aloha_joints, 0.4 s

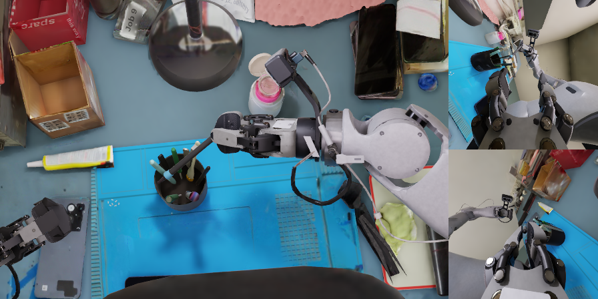R joints -47 -46 32 -93 20 -21 37, 399 3 213, 13 98 -18, 50 -22 -84, 8. L joints 97 -12 -50 -102 -40 -57 -16, 289 227 217, 50 -87 4, -19 -7 98, 58. Camera 189 1 1022, 23 -1 -97, -4 -100 0
[1.695, -0.217, -0.881, -1.786, -0.696, -0.998, -0.288, 0.48, -0.818, -0.797, 0.554, -1.615, 0.345, -0.368, 0.645, 0.07]

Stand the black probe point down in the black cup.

[1.703, -0.217, -0.888, -1.786, -0.701, -0.996, -0.293, 0.50, -0.617, -0.878, 0.508, -1.722, 0.002, -0.218, 0.838, 0.00]
